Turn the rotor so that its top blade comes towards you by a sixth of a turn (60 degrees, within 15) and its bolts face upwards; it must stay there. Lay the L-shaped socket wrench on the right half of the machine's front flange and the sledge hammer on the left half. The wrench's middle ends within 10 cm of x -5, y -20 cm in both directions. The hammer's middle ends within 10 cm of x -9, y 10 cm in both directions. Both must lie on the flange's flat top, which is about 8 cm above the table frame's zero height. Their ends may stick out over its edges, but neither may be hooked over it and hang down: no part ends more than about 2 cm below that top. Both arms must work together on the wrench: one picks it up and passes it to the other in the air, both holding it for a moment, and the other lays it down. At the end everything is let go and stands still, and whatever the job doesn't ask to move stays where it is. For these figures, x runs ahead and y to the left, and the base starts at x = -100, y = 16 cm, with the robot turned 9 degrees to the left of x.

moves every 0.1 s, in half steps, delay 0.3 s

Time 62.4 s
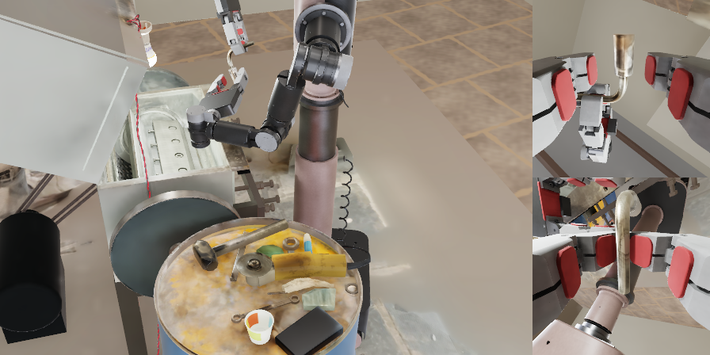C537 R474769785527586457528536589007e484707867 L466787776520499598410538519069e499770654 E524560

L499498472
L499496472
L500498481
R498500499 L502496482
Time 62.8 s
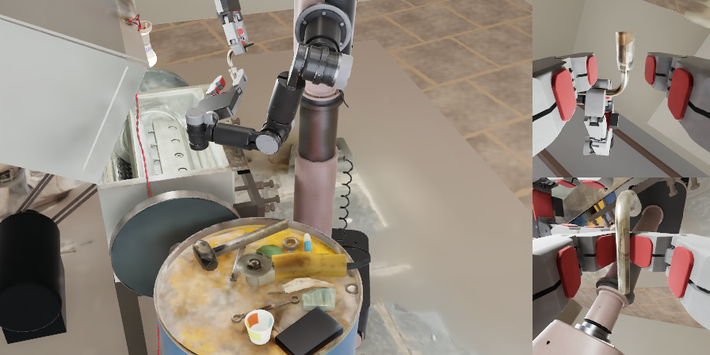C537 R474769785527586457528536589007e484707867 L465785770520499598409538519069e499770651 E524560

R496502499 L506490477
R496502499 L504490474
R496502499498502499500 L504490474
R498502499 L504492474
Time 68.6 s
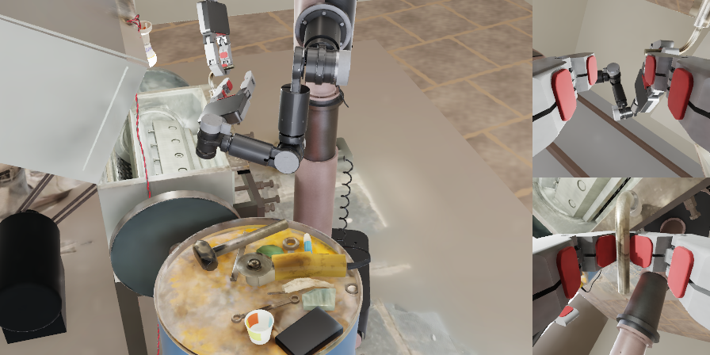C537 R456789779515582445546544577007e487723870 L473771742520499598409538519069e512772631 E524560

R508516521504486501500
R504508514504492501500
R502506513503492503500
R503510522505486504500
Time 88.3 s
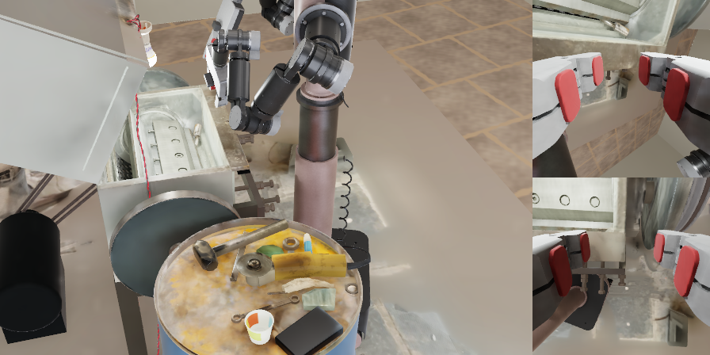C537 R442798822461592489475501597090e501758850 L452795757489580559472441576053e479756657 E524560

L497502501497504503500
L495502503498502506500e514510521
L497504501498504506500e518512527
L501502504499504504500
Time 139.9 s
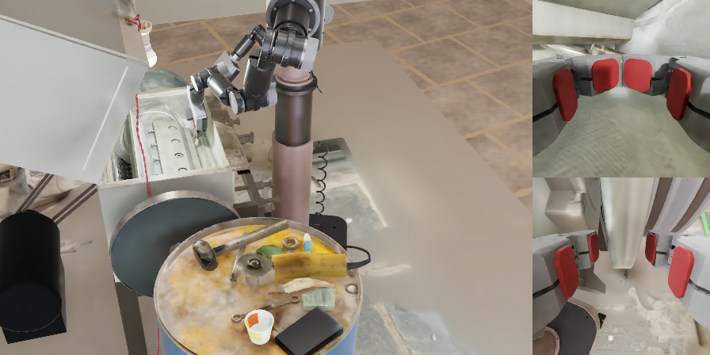C537 R419864849436575483475500597068e539775893 L427859803491581558476442578000e476766698 E524560

L500500500
L500500500
hold
hold
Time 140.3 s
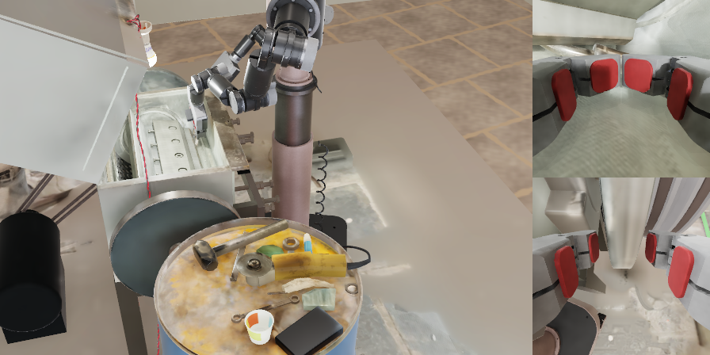C537 R419864849436575483474500597068e539775893 L427860804491581558476442578000e476766698 E524560

hold
hold
hold
hold
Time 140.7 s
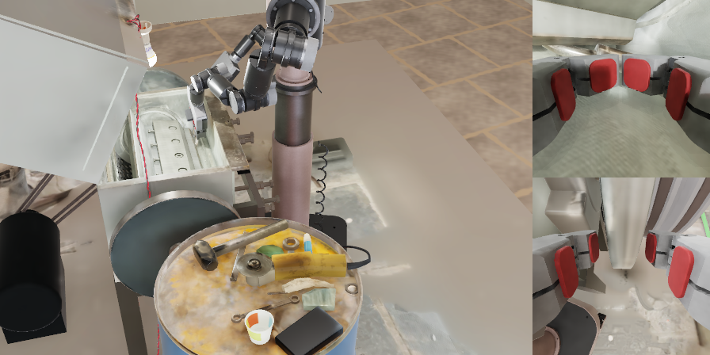C537 R419864849436575483474500597068e539775893 L427860803491581558476442578000e476766698 E524560

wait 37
L500502500
L500502500503500499500
L500502500
L500504500
L499504502
L499504502
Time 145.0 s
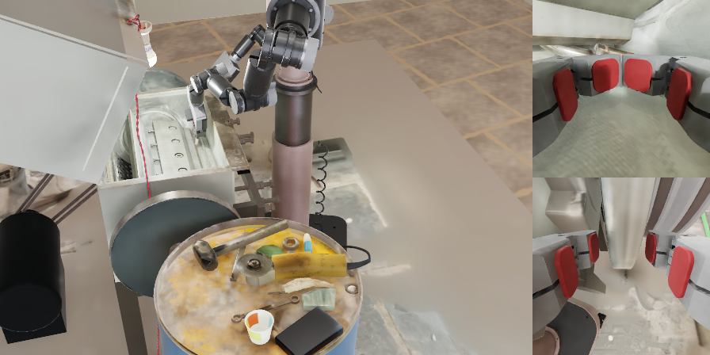C537 R419864849436575483474500597068e539775893 L427859804491581559476441577000e476766698 E524560

L500500500
L500500500
hold
hold
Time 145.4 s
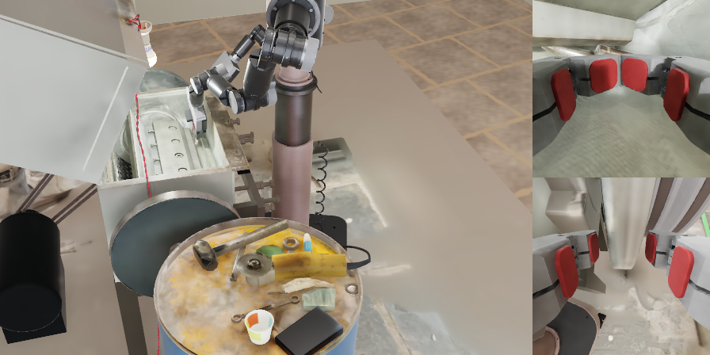C537 R419864849436575483474500597068e539775893 L427860804491580559475441577000e476766698 E524560

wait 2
R500502500500500500486
R497504501500500500486
R497504501
R497502501
R499502502500500500492
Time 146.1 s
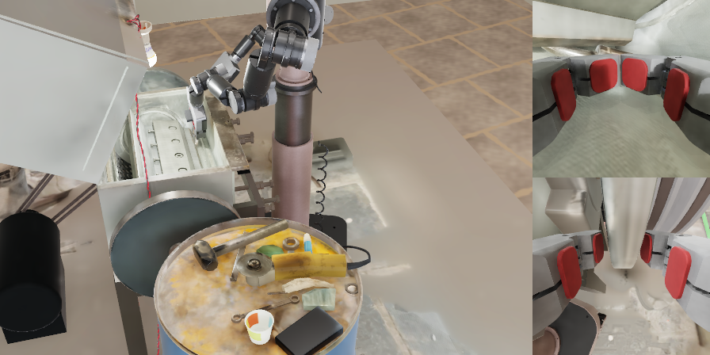C537 R419864849436575483474500597054e539775893 L427860804491580559475441577000e476766698 E524560

R497502501500500500493
R500502500500500500496
R500500500500500500495
R499500502502500501510
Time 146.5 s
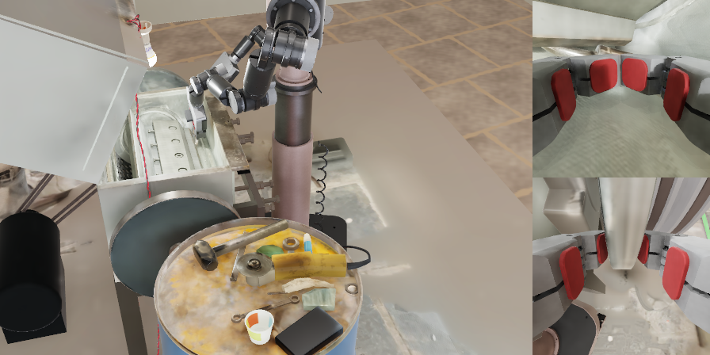C537 R419865849436575483474500597044e538775893 L427860804491580559475441577000e476766698 E524560

hold
hold
hold
hold
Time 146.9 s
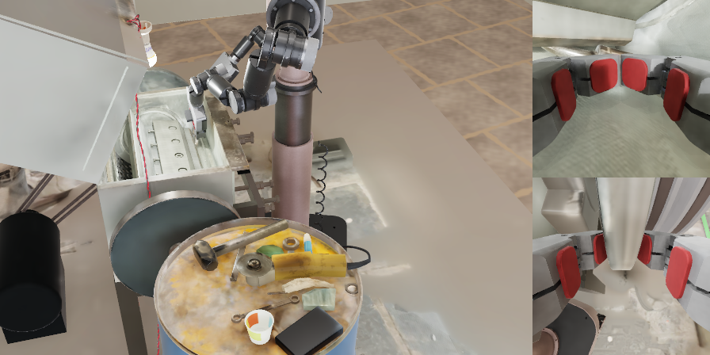C537 R418865849436575483474500597037e538775893 L427860804491580559475441577000e476766698 E524560

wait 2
R500500500500500500495
R500500500500500500495
R499500502500498500509
hold
R499502502500500500494
hold
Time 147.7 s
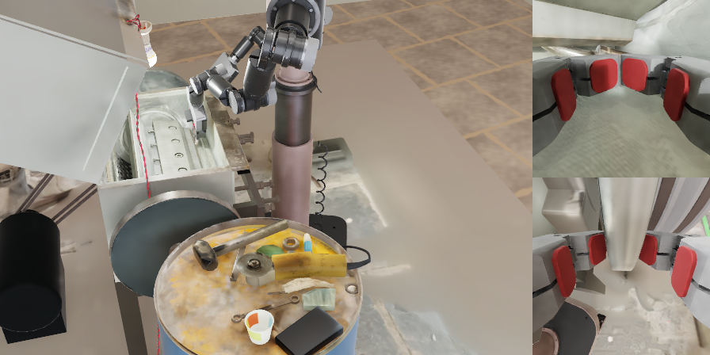C537 R418865849436575483474500597032e538776892 L427860804491580559475441577000e476766698 E524560

R500500500502500501506
R500500500
R498502499
R497502501500498500496
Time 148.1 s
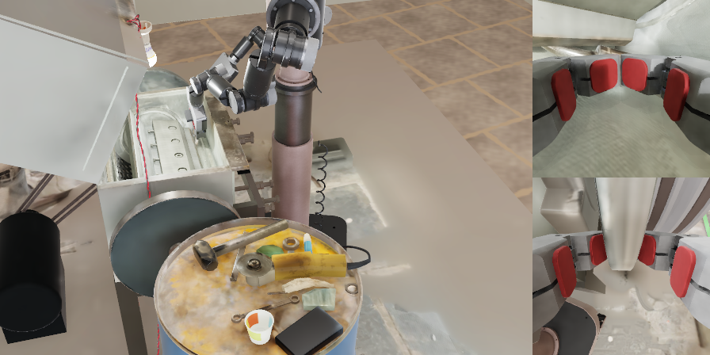C537 R418866849436575483474500597026e537775893 L427860804491580559475441577000e476766698 E524560

hold
R499500502502498501505
hold
R501502503500500500496
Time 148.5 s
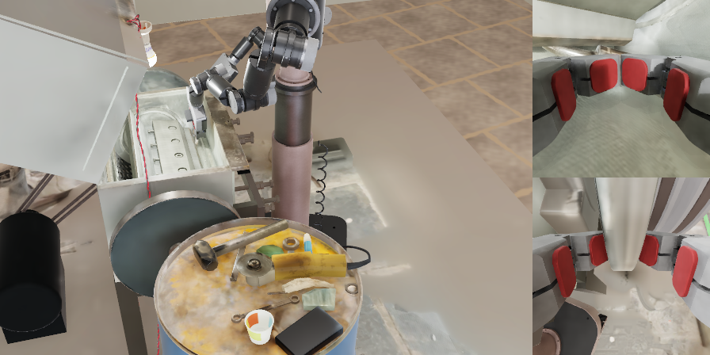C537 R418866849436575483475501597021e537776892 L427860804491580559475441577000e476766698 E524560

hold
hold
hold
hold
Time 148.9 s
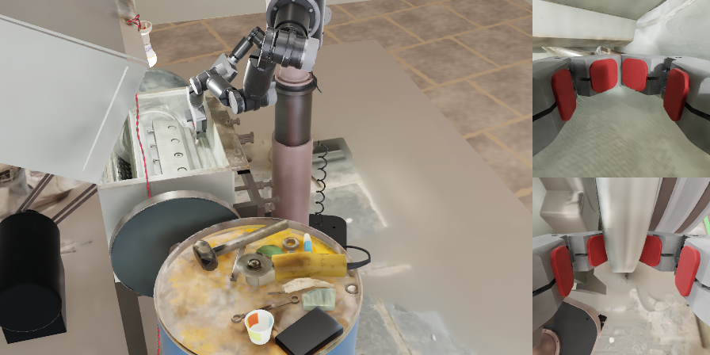C537 R417866848436575482475501597019e537776892 L427860804491580559475441576000e476766698 E524560

R501500503502498501505
R502500501502498501505
R497498501502498501505
R494494500503498499505
R497492501503498499507
R499492502502498501505
R501496503
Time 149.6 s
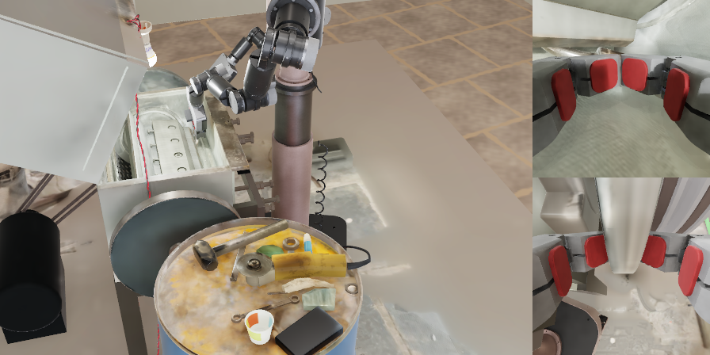C537 R417866848436575483475502597015e536776892 L427860804491580559475441576000e476766698 E524560

R501498503502498501505
R500498500502498501505
R500498500500498500505
hold
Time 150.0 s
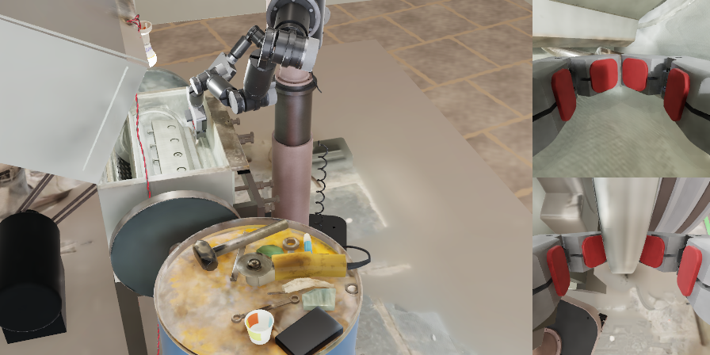C537 R417865848437576483476501597015e535776893 L427860804491580559475441576000e476766698 E524560

hold
hold
hold
R501496503
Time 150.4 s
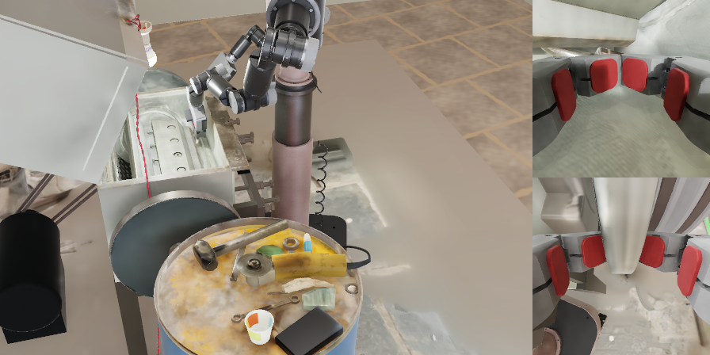C537 R417865849437576483475501597015e535776893 L427860804491580559475441576000e476766698 E524560

R501492503 L501500503
R501494503 L503500503
R500500500500500500505 L500500500
R500500500500500500505
hold
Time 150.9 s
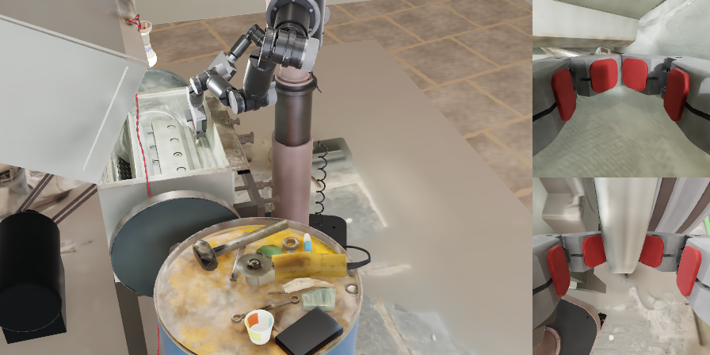C537 R417865849437576483475501597016e535775894 L427860804491580559475441576000e476766698 E524560

hold
hold
hold
R501498503498504499500
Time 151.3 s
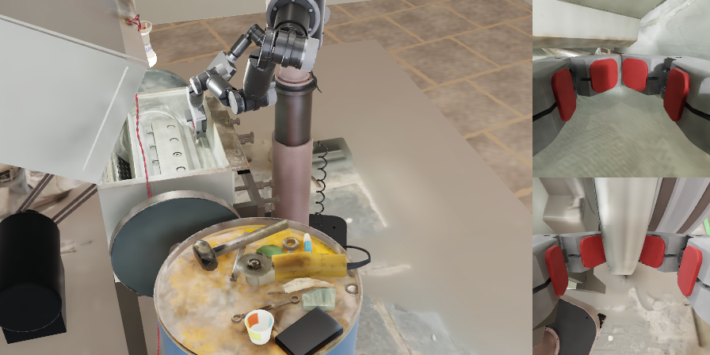C537 R416864849437576483474500597015e535775894 L427860804491580559475441577000e476766698 E524560

R501498503
R500496500 L502500501
R499494502
R501494503
R501492503501500498500 L502500501
R501492503 L504500501
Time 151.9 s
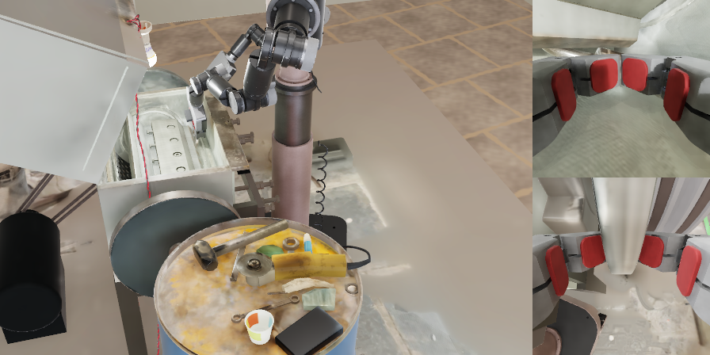C537 R417864849437576483475501597015e535776893 L427860804491580559475441576000e476766698 E524560

R500494500
R499496502
R499494502
R500492500 L501500503
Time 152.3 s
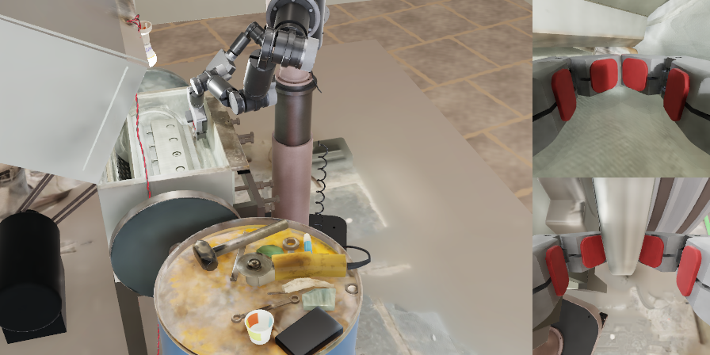C537 R416862849438576483475502597015e534775894 L427861803491580559475441577000e476766698 E524560

R500496500
R500500500500500500505 L500500500
R500500500500500500505
R499498502500500500505
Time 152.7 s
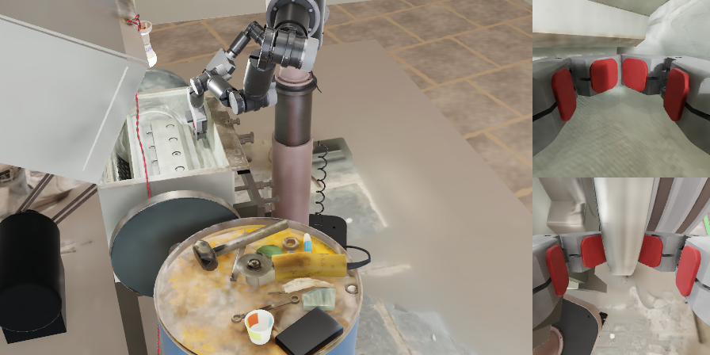C537 R416861849438576483475501597016e534775895 L427861803491580559475441577000e476766698 E524560

R499498502500500500505
hold
hold
L503494499
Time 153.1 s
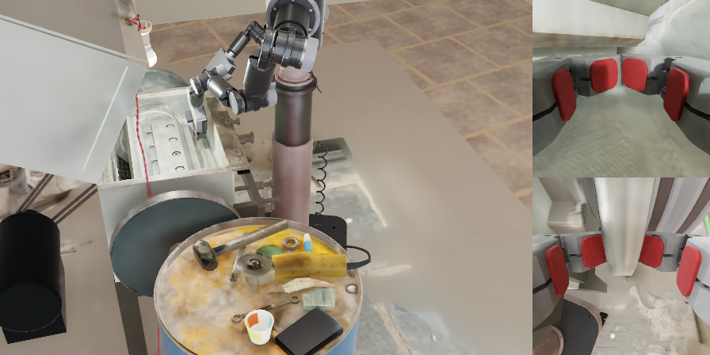C537 R416861848438577483475502597015e534775895 L427861803491580559475441577000e476766698 E524560

L501490496
L503480492
L506470489
L507464485
L506460481
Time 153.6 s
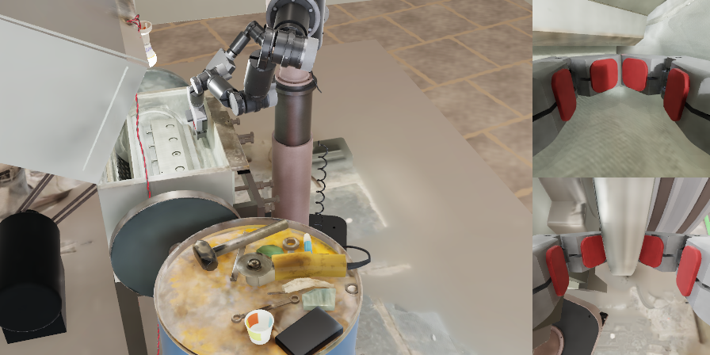C537 R416861849438577483475502597015e534775895 L428860803491580559475441577000e477766697 E524560

L508454477
L507452473
L508450471
L508448471e515510488
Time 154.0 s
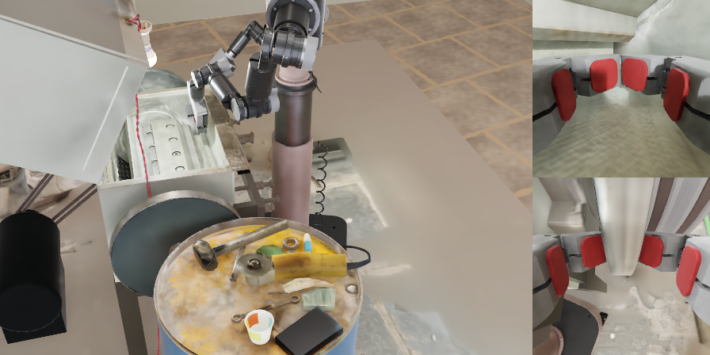C537 R416861849438577483475502597015e534775895 L429850799491580559475441577000e478769692 E524560

L508450469e516510495
L508448471
L504468487
L501494498
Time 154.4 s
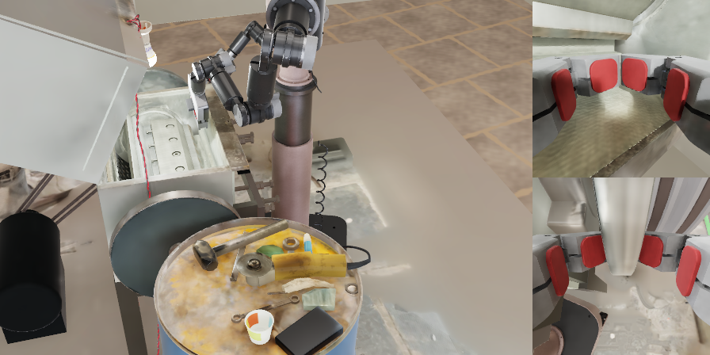C537 R416861849438577483475502597015e534775895 L431840792491581558475441577000e480771688 E524560

L500500500
hold
hold
hold
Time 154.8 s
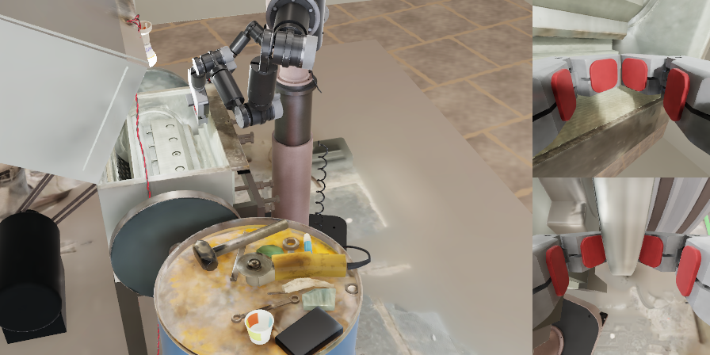C537 R416861849438577483475502597015e533775895 L431834789491580559476441577000e481772687 E524560

R501498503503500499500
R501496503
R500494500
R500492500500500500505
R500490500500500500505
R500500500500500500505
R500500500500500500507
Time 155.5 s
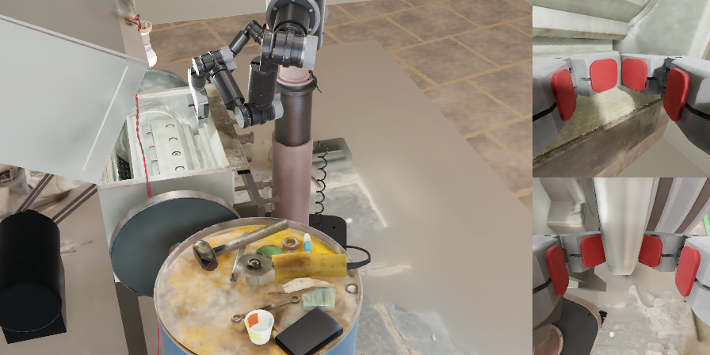C537 R417861849439577484475501597016e533775895 L431834789491580559475441577000e481772687 E524560

R508510501
hold
hold
hold
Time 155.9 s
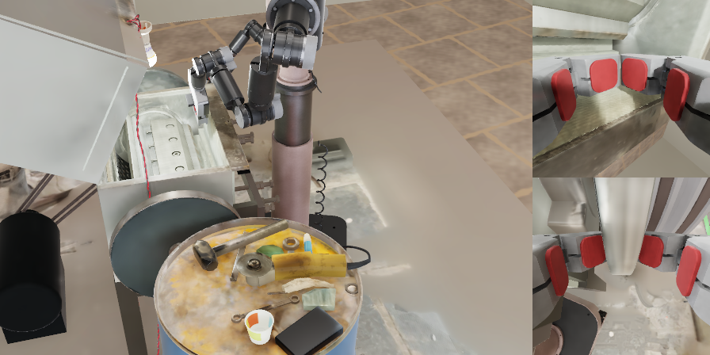C537 R417861849439577484475501597015e533775895 L431834789491580559476441577000e481772687 E524560

R502500501499502502500
R501500503
R501500503
R500496500
R500494500
R499494502
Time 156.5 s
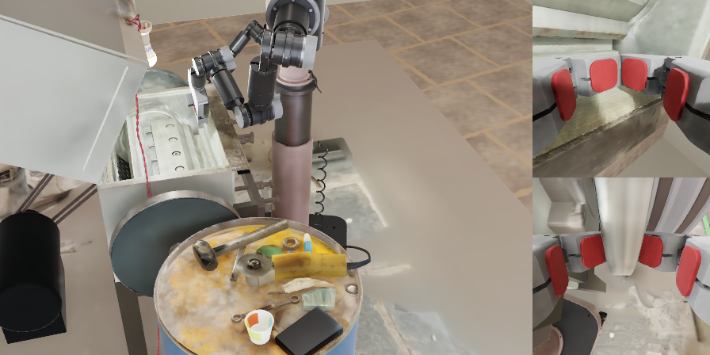C537 R417861849438577484476501597015e533775895 L431834789491580559476441577000e481772687 E524560

R497492501
R497490501500500500505
R500490500500500500505
R499488502502500501505
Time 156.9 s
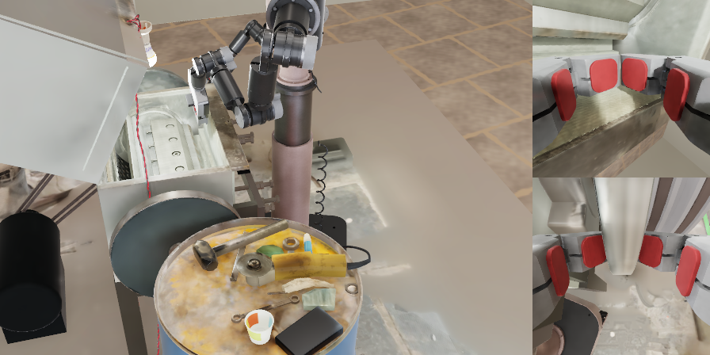C537 R417861849439577484476501597016e533775895 L431834789491580559475441577000e481772687 E524560

R500500500500500500505
R500500500500500500505
R499494504502500501507
R499496502
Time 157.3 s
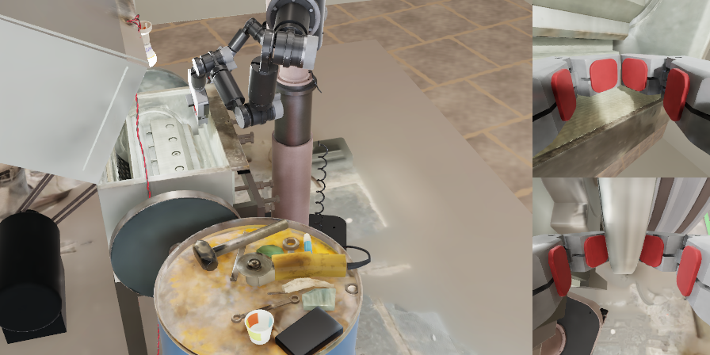C537 R417860848440578484476501597016e532775895 L431834789491580559475441577000e481772687 E524560

hold
hold
R499498504501500504505
R499498504500498506505
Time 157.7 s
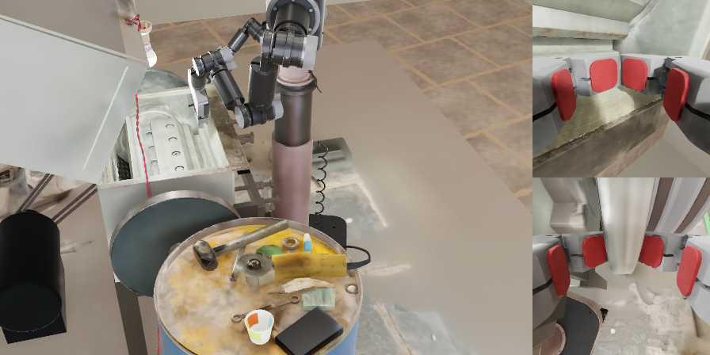C537 R417860849440579484476501597016e531775895 L431834789491580559475441577000e481772687 E524560

R499496504
R499494504
R497492501
R497492501
R497490501502500501505
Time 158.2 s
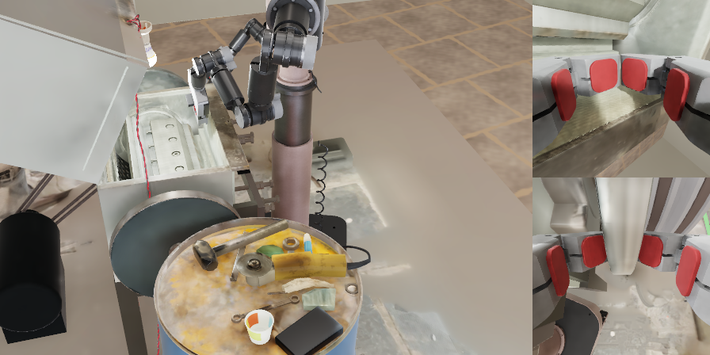C537 R417859849439577483475501597016e533775896 L431834789491580559475441577000e481772687 E524560

R496486501502500501505
R496484501500500500505
R496486501502498501506
R494484500502498501505
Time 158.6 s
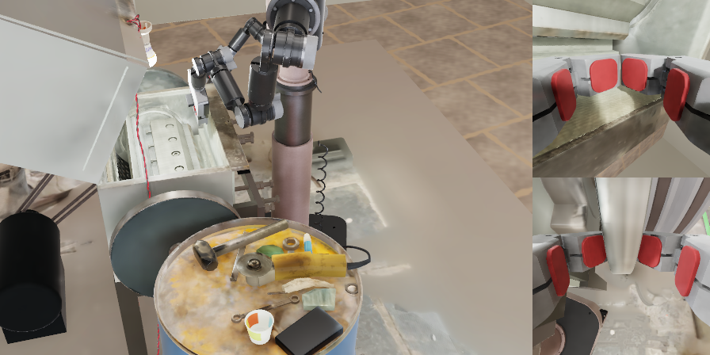C537 R417859849440578484476501597016e532775896 L431834789491580559475441577000e481772687 E524560

R492484499502498501506 B500499493
R490482499501498503506 B500499492
R492482499501498503505
R492484499502500501506
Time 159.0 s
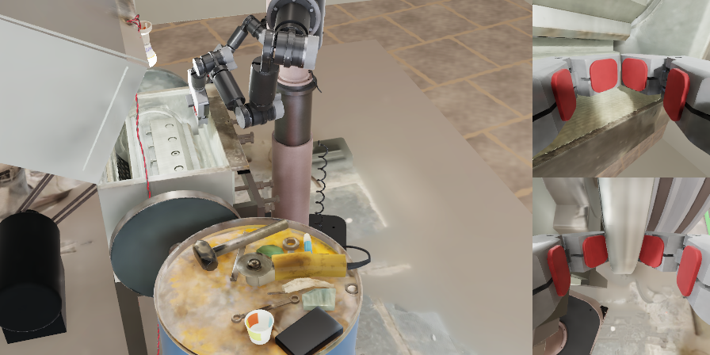C537 R417857848442580484475501597016e529775897 L431834788490580559475441577000e482772687 E524560

R500500500500500500506 B500500500
R500500500500500500506
R497496501502500501505
R496498501
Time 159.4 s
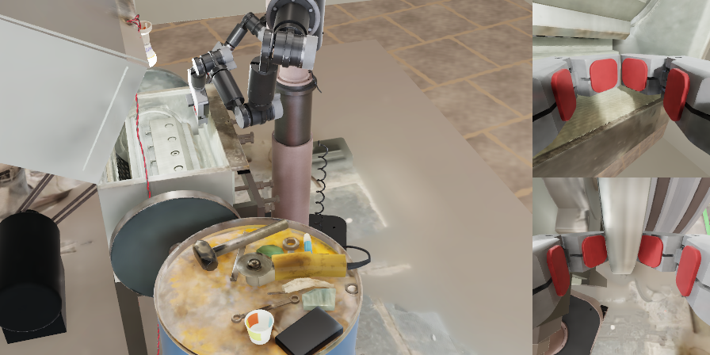C537 R417855849442580485476501597015e528775897 L431834789491580559475441577000e481772687 E524560

R496500501
R497500501
R499500502
R500502500
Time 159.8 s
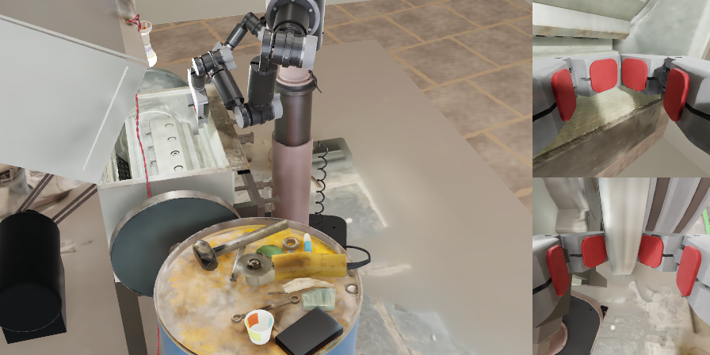C537 R417855849442580485476501597015e529775896 L431834789491580559476441577000e481772687 E524560

R500502500
R499500502
hold
hold
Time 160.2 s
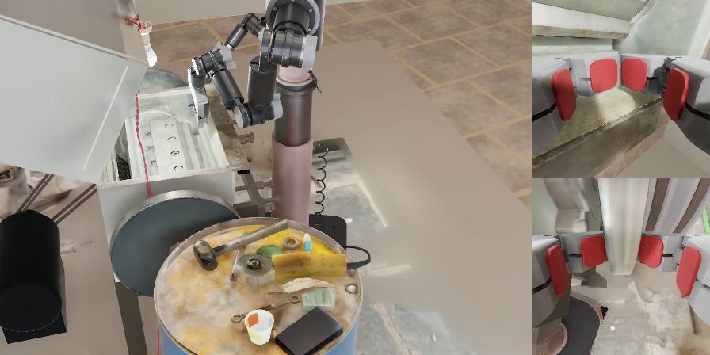C537 R417855849441579485476501597015e529775896 L431834789491580559476441577000e481772687 E524560

R498500499499498504500
R498500499498498506500
R500504500
R500508500
R500510500
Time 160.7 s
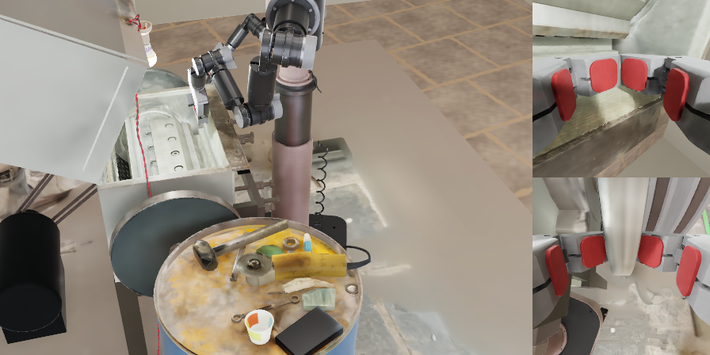C537 R417855849440579484476501597015e530775897 L431834789491580559476441577000e481772687 E524560

R502514501499500504500
R502518501
R504522499499500502500
R504522499501500504500
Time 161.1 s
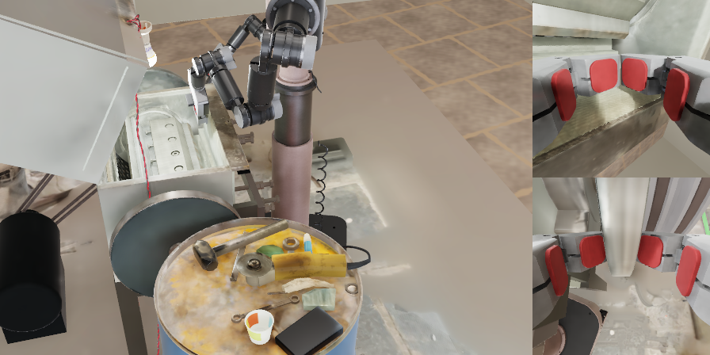C537 R416856849439577483475501597015e532775896 L431834789491580559476441577000e481772687 E524560

R504524499
R504516499
R502514501497498501500
R502520501
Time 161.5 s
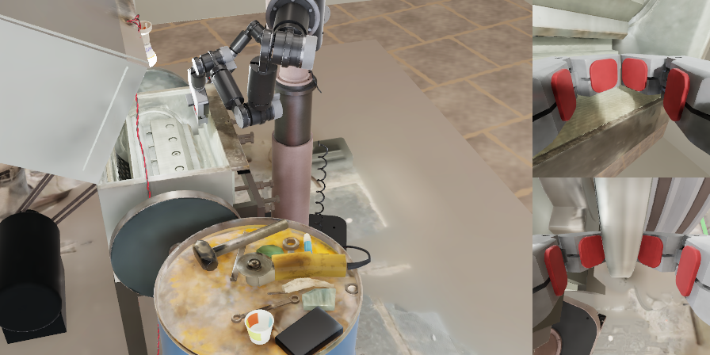C537 R416860849436575484475500597015e535775894 L431834789491580559476441577000e481772687 E524560

R504516501
R503512499499500502500
R503516499
R504516499499500502500
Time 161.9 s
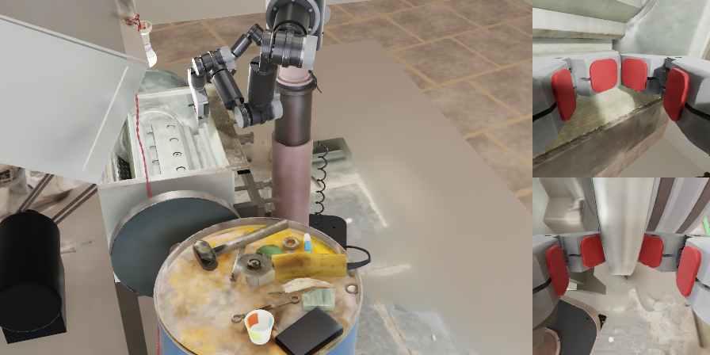C537 R416864849436575483475501597016e536775894 L431834789491580559476441577000e481772687 E524560

R503510499
R503510499
R503512499499500502500
R503512499
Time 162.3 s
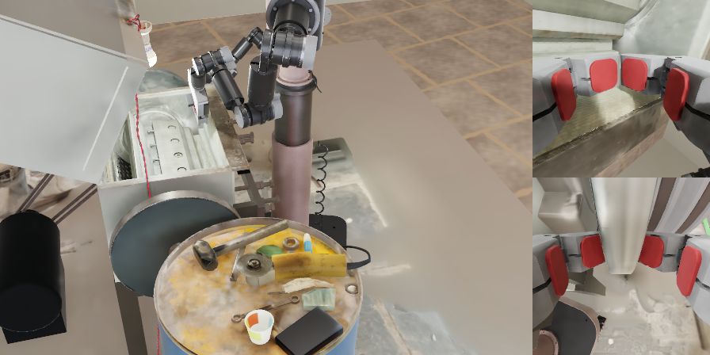C537 R416866849435574483475501597015e537776892 L431834789491580559476441577000e481772687 E524560

R503510499
R503508499499498502500
R503508499
R504510501
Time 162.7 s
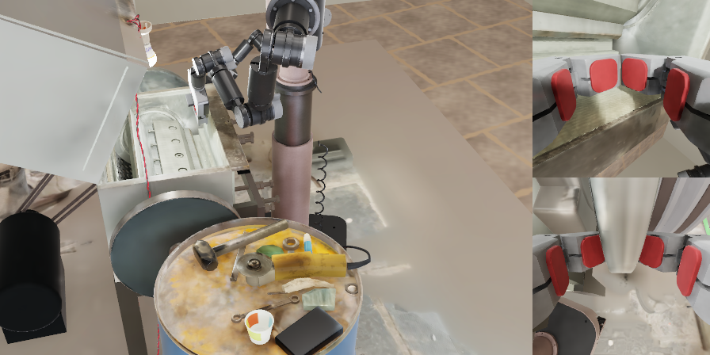C537 R416868849435574483475501597015e537776890 L431834789491580559476441577000e481772687 E524560

R503508499
R503508497
R503506499499500502500
R503506499
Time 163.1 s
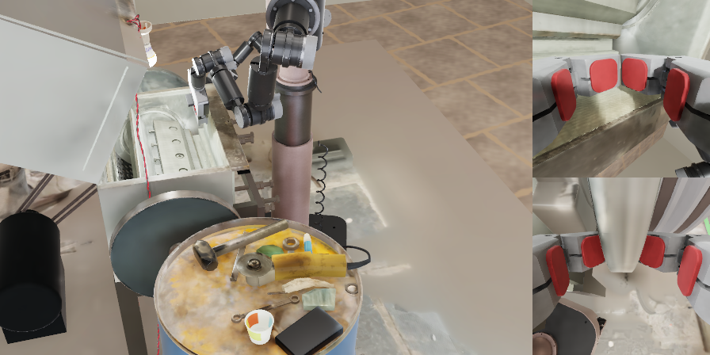C537 R416870849435574482475501597015e538776889 L431834789491580559476441577000e481772687 E524560

R505506497
R504504499
R503504499
R503506497
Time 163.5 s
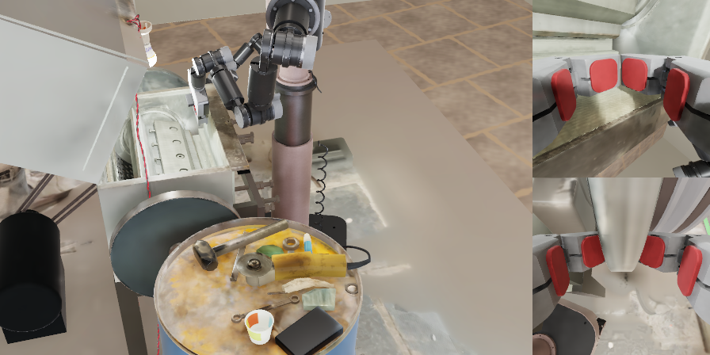C537 R416871849434573483475501597015e538777888 L431834789491580559476441577000e481772687 E524560

R505508497
R503506499
R503506499499498502500
R505506497
